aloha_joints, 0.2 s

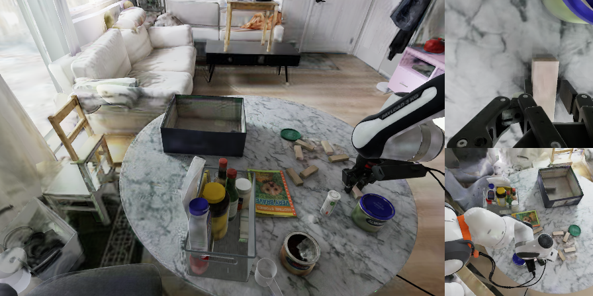R joints -4 29 -21 -126 25 152 -16, 489 -244 12, 0 1 -100, 49 87 1, 37. Camera 369 454 597, 59 -51 -63, -63 -78 5
[-0.065, 0.499, -0.363, -2.202, 0.436, 2.662, -0.276, 0.42]

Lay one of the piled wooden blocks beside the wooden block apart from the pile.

[-0.027, 0.426, -0.415, -2.217, 0.378, 2.603, -0.234, 0.41]
